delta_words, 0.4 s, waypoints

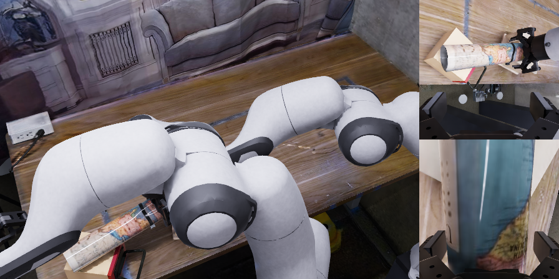R -133 1056 755, 7 100 2, 57 -3 -82, 85. L -367 812 513, 42 73 53, 68 -64 34, 83. Camera 1178, 0 72 70, 100 0 0

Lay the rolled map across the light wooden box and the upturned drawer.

R up 89 away 5 tipaway 1 cw 1 close 1 L right 0
